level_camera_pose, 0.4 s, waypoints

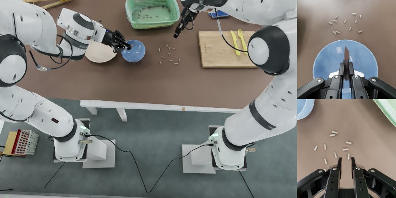R 151 829 697, -33 93 -15, 46 30 83, 20. L -106 835 622, 76 65 3, 4 0 -100, 11. Camera 923, 0 93 37, 100 0 0
R538707424467593485546530583020 L474709406576565503504500400011

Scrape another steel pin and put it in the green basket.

R538711420477596487551523583020 L474709406576565503505499400000
